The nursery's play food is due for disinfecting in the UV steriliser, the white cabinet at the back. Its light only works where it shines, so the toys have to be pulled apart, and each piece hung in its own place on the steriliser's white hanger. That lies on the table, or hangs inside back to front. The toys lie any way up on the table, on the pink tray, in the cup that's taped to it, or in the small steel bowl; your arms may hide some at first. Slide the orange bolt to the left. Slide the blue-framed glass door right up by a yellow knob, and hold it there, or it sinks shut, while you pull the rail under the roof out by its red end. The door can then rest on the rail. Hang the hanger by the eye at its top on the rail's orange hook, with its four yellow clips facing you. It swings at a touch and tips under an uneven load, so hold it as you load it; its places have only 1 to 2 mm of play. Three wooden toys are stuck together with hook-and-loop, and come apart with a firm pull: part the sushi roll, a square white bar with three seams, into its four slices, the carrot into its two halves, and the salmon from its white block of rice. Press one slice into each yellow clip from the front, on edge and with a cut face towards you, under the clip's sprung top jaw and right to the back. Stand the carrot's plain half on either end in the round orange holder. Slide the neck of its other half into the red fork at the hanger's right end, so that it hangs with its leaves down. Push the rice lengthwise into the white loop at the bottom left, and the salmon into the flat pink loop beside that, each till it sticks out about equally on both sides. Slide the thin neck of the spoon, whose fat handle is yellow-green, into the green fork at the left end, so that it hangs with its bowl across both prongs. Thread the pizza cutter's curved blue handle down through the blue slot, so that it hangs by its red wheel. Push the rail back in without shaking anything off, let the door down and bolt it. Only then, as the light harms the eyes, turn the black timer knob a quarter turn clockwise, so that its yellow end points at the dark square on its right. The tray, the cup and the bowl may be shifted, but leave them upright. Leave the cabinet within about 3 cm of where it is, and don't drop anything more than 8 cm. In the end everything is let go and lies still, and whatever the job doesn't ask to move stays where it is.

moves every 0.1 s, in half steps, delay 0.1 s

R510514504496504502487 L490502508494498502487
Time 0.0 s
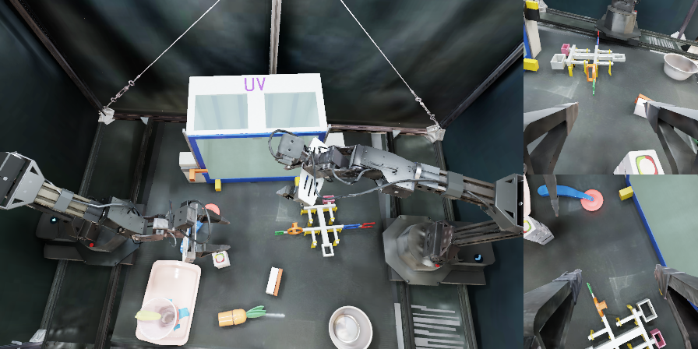C567 R513680319440579515530504595063 L481713293595532500494518598063

R522528507490506506487 L483504517488496507487
R535540516485514515492 L471504527483490511492
R545544526481520521500 L464504534477488513500
R539536524483520519500 L467502530479490511500
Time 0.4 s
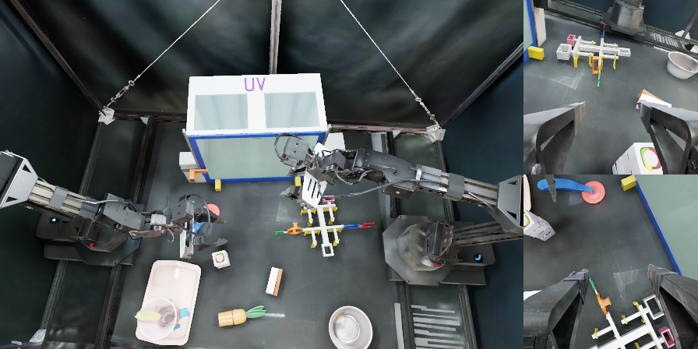C567 R518689320438577512535514593051 L476715297593538501488528595050

R539540522483524523500 L466504534477486513500
R541546522481528527500 L462504536475484515500
R529530517489520521500 L473500523483488511500
R527532523489526519500 L471502525483486513500
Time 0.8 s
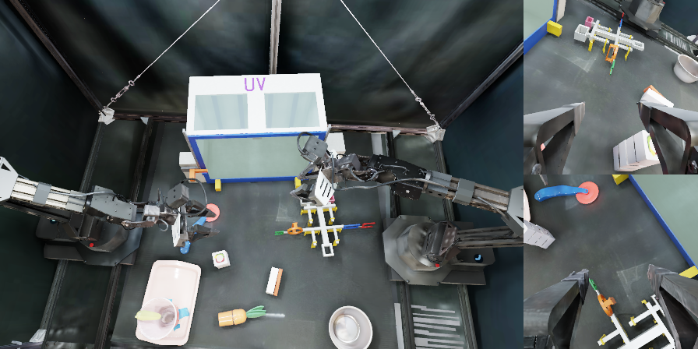C567 R524697323431571513544527586051 L471715303589545503476540588050

R529540521489530523500 L469500526479482517500
R533552524489538525500 L466500534475476521500
R536558530491544522500 L470496534475472523500
R531560529495546516500 L479492527479476521500
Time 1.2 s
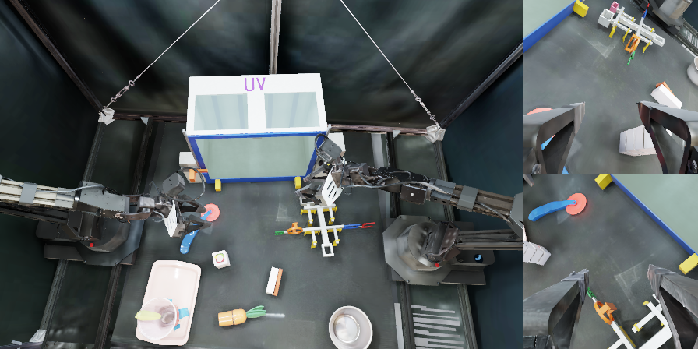C567 R529706326426564522555538574051 L464717308582557506460549577050

R521536521496532510500 L489490523491480516500
R517542515498530506500 L489488523497480518500
R511544515500528504500 L487486527501478520500
R513546511502528496500 L493486518503486514500
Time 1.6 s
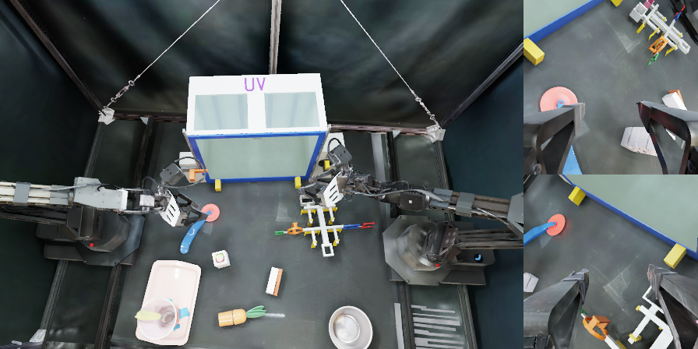C567 R532713330428560536567543561051 L460717312572568513441550563050

R515552515506532490500 L493486518501484516500
R517562517505540484500 L493488522499476520500
R515568517505544480500 L491488526501470524500
R511560515509542476500 L491490526505468526500
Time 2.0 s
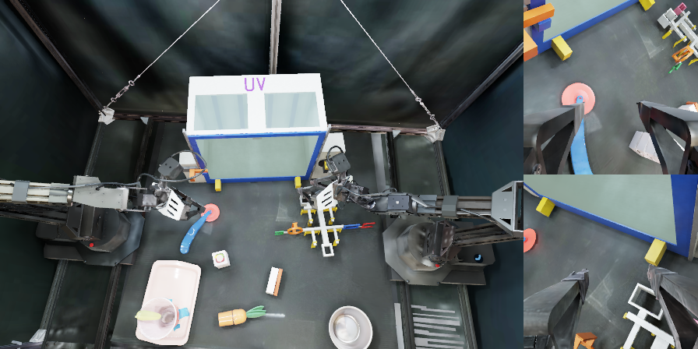C567 R534723332442563552581534548051 L457717316560577522426542552050

R501548518511540473500 L489490527509468526500
R497542514511538473500 L491490528513468523500
R495538514511536473500 L493488528517468521500
R493534514509536474500 L495488528521468519500
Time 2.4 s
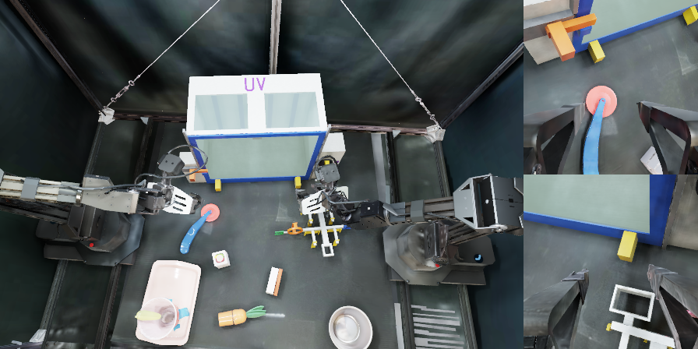C567 R534732335467567567594517530051 L454717321540584537411527535050

R491530512507536476500 L495490528523468519500
R492524508505532480500 L497490528527470517500
R492518504503526486500 L495490528531470517500
R494506504502514492500 L497488528533472514500
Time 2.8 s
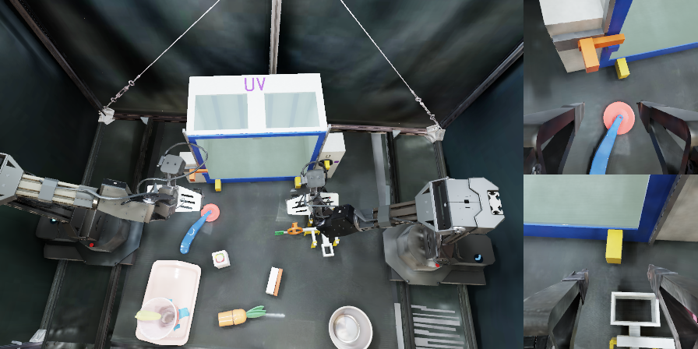C567 R534738336490568573599502511051 L453717326521581555403513518050

R494500502502506498500 L497488526533474512500
R494494502 L503488518524484507500
R494494502 L503490516524488505500
R494494502 L503490516524488505500
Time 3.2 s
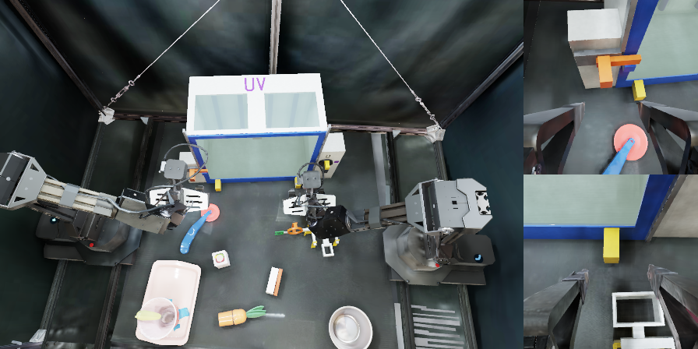C567 R534738337493567573600500509051 L451717330508572569400505506050

R494494502 L503488516526486505500
R494494502 L503488516528486505500
R494492502 L501488514528488505500
R494494502 L502488510520492503500
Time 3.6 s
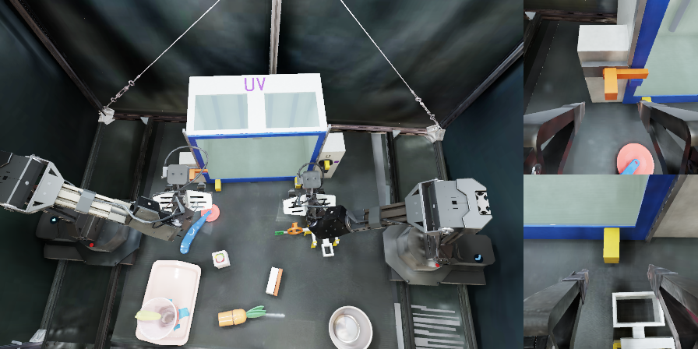C567 R534739337493567573600500509051 L451717333498561579400500497050

R494494502 L506488506512496499500
R494494502 L506490502506500498500
R494494502 L506490500
R494494502 L506490500
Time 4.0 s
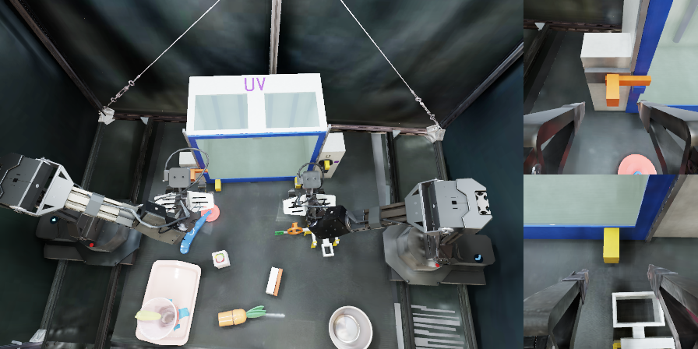C567 R534738337493567574600500509051 L451717334496558581400500495050

R494494502 L506490500
R496496500 L504490498
R498496500 L504490498
L506490500
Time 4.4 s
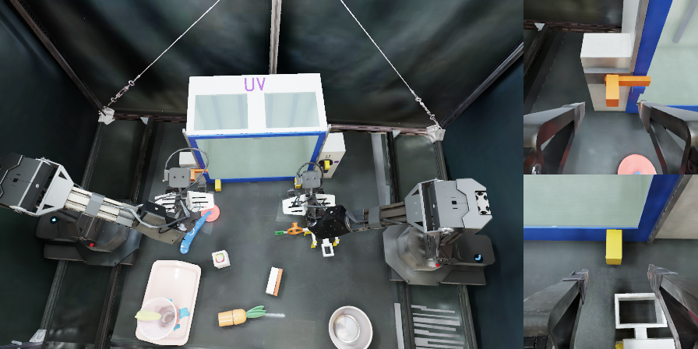C567 R533738337493567574600501509051 L451717334496558581400500495050

L506492498
L506490498
L504490498
L506490498
L506492498
L504490500
L504490500
L504490498
L506490500
L506492498
L504492500
L504490500
L506490498
L506490498
L504492500
L504490500
L506490498
L506490498
L504490500
L506490498
L506490498
L504490500
L504490500
L506490500
L504492498
L504490500
L504490500
L506490500
L506490498
L506490498
R498506506 L504496504
R499510512 L505498512
R497522526 L501508524506502498500
R498534538 L494518536506500498500
R498540544 L494516536
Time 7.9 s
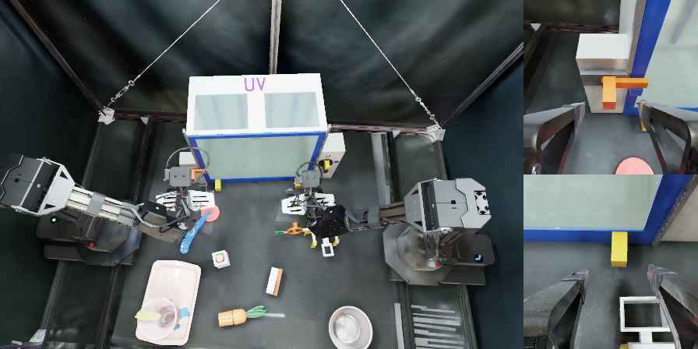C567 R532740339491567574599502510051 L451719337498557582400501496050

R496536542 L493512528
R497526530 L497504516504500500460
R499520520 L498498508504500502460
R500512510 L498496504504500500463
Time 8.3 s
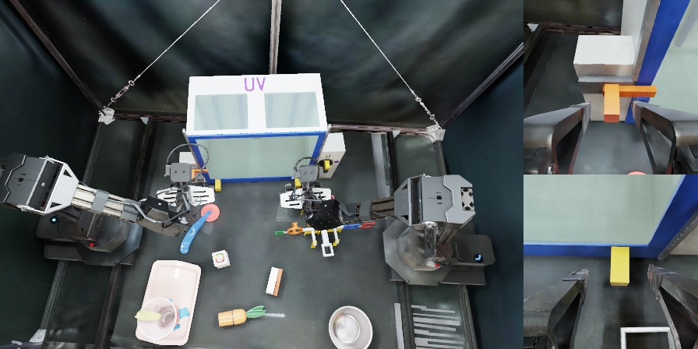C567 R531743344491567574599502510051 L451721340497557582400501496018

R500508506 L498496504502500500482
R502508506500502498460 L498494504502500500487
R500508506500502498460 L498494504502500500487
R500508506500502498462 L494494504502500500487
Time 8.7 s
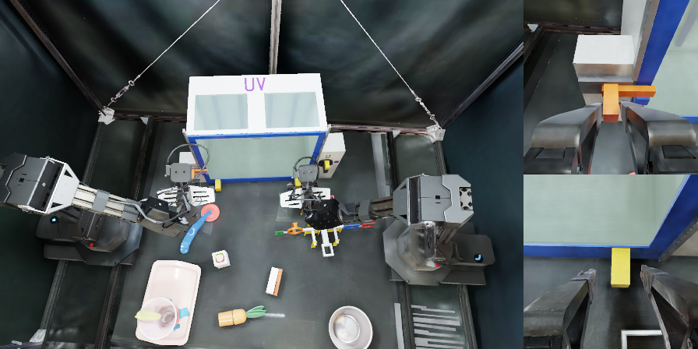C567 R532744344492567574599501510019 L451721340497557582400501496014

R500510506500500498481 L492494504
R498508506500500498484 L480494505
R498508506500500498484 L470494503
R498508506500500498484 L462494502
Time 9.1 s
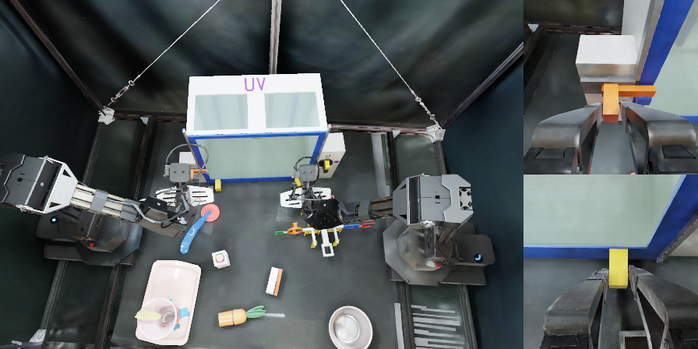C567 R532744344492567574600501509016 L449721340498557582400501497014

R498508506 L458494504
R498508506 L466494504
R498508504 L474494503
R498506504 L486494505
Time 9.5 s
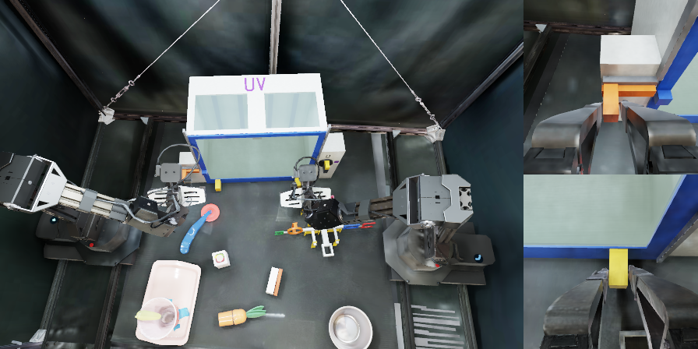C567 R532744344492567574600501509016 L444721340499557582400502497014

R498502504 L492494504
R498488506 L494494502504498500532
R500474506 L496494502504498500532
R498444506502500500490 L496494504504498500525
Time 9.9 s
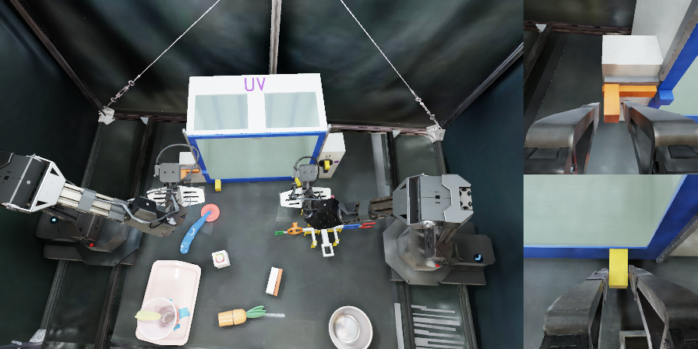C567 R532743344493567574600501509016 L444721340498557582400502497038

R500422506 L498494502502500500507
R500436506 L498494502
R500432506 L498488494
R500422508504502500490 L499482484
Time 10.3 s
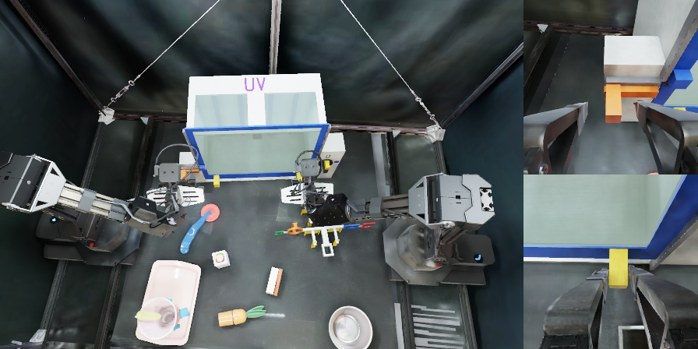C567 R532732344492567574600501510016 L443721340497557582400502496044

R500420506 L501478480
R500416506506502500490 L507468470
R500412506 L510460461
R500416506 L510460459
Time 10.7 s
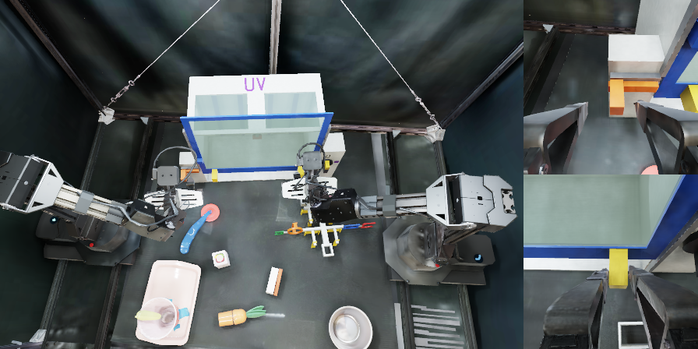C567 R532719344492566575600501509016 L443718335497556583400501495044

R502404506504500500490 L536450462510502500500
R502390508506500500490 L562440465516502499500
R500392506506502502490 L577440476520500499500
R500402506 L579444484520500499500
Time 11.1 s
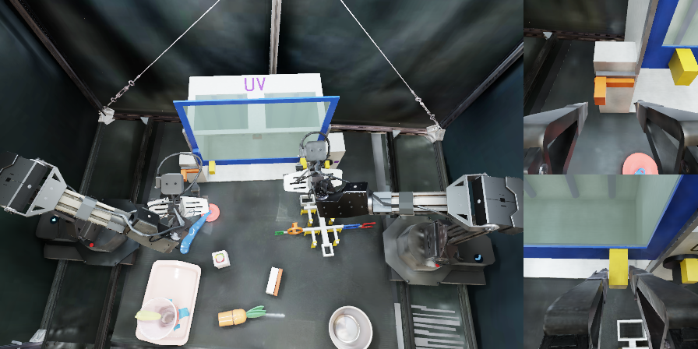C567 R532704344492564576600501509017 L451711329497551586400501496044

R502412506 L578446492522500499500
R500436508 L556458495516502499500
R502422508506500500490 L570446499522502499500
R500402506 L594432497530502499500
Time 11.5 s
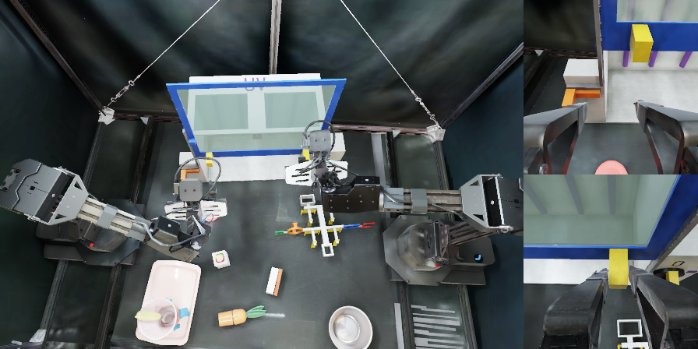C567 R532693344492564577600501509016 L463704329497542591400501496044

R502380508506500502490 L612420505538500498500
R502374506506500502490 L615414510540498498500
R502396506506500502490 L597420517536498496500
R502418506 L581428520532498496500
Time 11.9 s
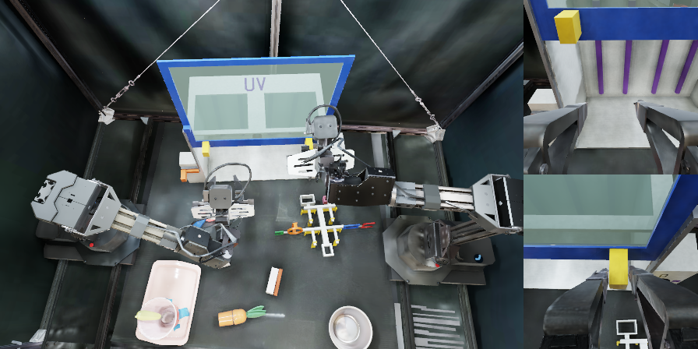C567 R532675344492562578600501509016 L482693330497522598400500497044

R502438508 L567436519528498497500
R502454508 L549448516520500495500
R502462508 L539454514516500495500
R502468508 L533456512514498495500
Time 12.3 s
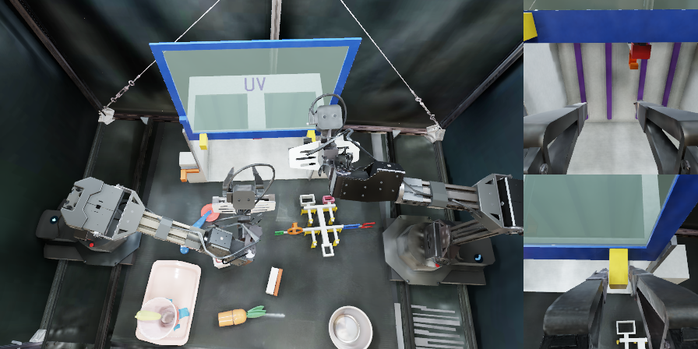C567 R532669344492562578600501509016 L492688333497509600400500497044

R502472508 L527458513514498495500
R502474508 L523462511512498495500
R502476508 L518464507510500496500
R502478506 L514468507508498496500
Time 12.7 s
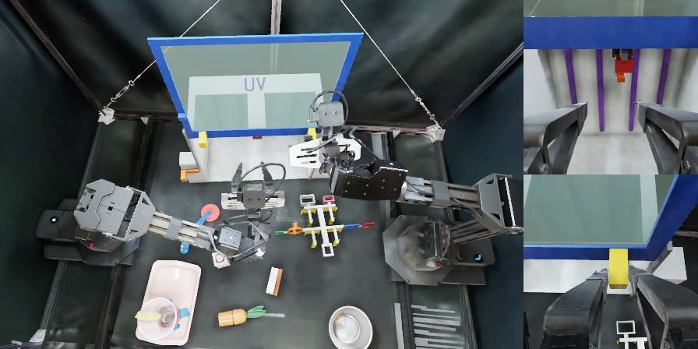C567 R532667344492562578600501509016 L497685335497503600400500497044

R502478508 L510466506508498496500
R502480508 L510468506508498494500
R502480508504502500490 L508470506506498496500
R502480508 L508470508506500496500
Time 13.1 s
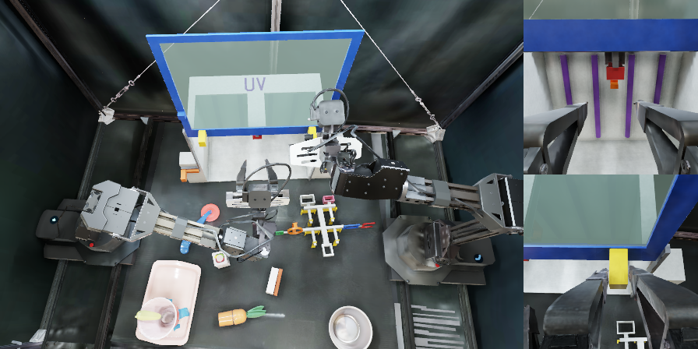C567 R532665344492562578600501509016 L499683335497500600400500497044

R502482508 L504470506506500496500
R502486508 L502474502504500496500
R502490508 L498476502
R502492508 L498476502
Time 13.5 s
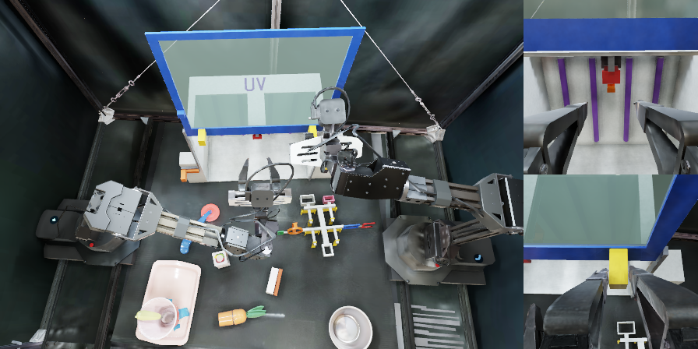C567 R532664344492561578600501509016 L500683336497498600400500497044

R502490508 L498476500
R502490508 L498474500
R502490508 L496476502
R502492508 L498476500502500494500
R502492508 L496480500
R502490508 L496478500
R502490508 L496480500
R502492508 L496480502
R502492508 L496480502
R500490508 L496480502
R500492508 L496480500
R502492508 L496480502
R500492508 L496480500
R502492508 L496480500
R502492506 L496480502
R502492508 L496482500
R502492508 L496482502
R502492508 L496482502
R502492508 L496482500
R502492506 L496482500
R502492508 L496484500
R502492508 L496484508
R502492508 L495484518
R502492508 L494484536
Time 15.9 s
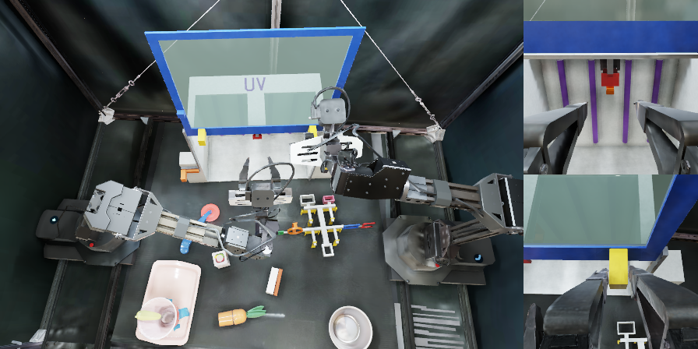C567 R532664344492561578600501509016 L500682337497498600400500497044

R502494508 L494486548
R502494508 L493486556500498498500
R502494506 L491486559
R502494508 L491486557
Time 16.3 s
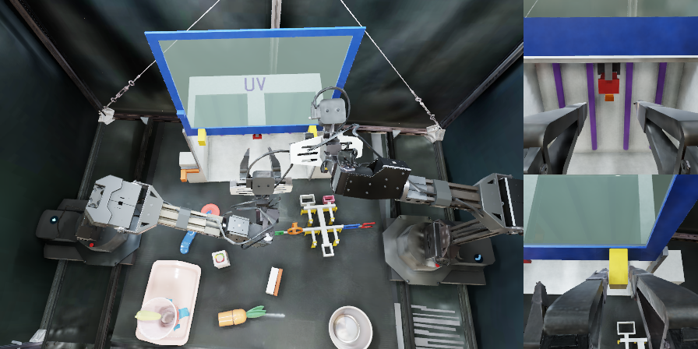C567 R532664344492561579600501509016 L500682346497498600400500497044

R502494508 L491486555
R502494508 L492486542
R502494506 L493484528
R502496508 L495482512500502496460
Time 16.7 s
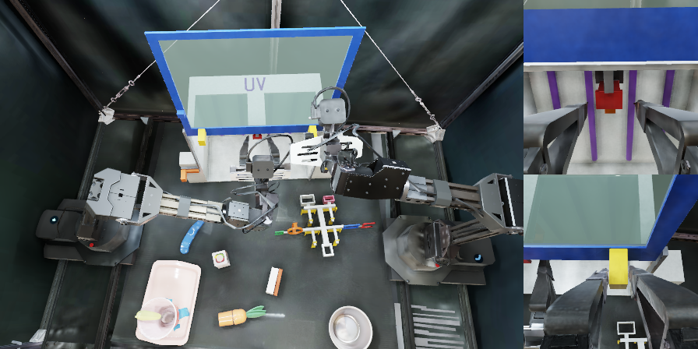C567 R532664344492561579600501509016 L500683354496498600400499496044

R502496508 L494484502500502496460
R502496508 L494484500500500496469
R502496508 L496482500500502496480
R500498508 L496484498500502496480
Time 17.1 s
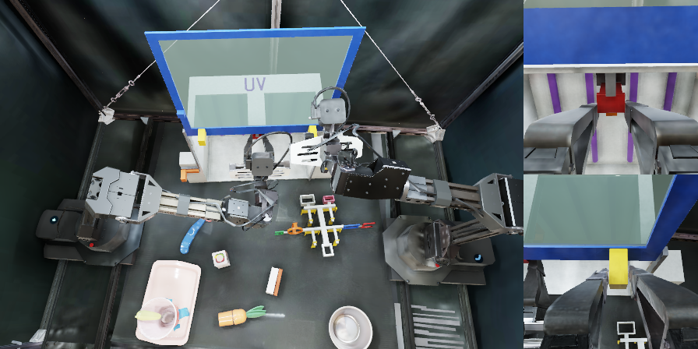C567 R532664344492561579600501509016 L500683354496499600400499496021

R502496508 L496482498500502496480
R502498508 L497482478
R502498508 L498484458
R502498508 L499486434
R502498508 L500484414
R502498508 L500484410
R502500508 L500484410
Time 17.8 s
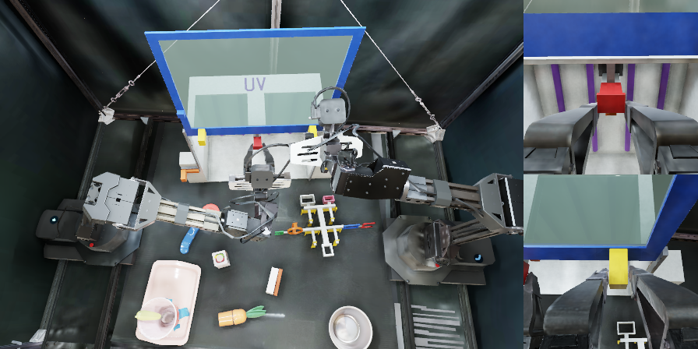C567 R532664344492561579600501509016 L500683343497500600400500497021

R502506506 L500482412
R502512506 L500484412
R500514506 L500484412
R500518506 L500484412
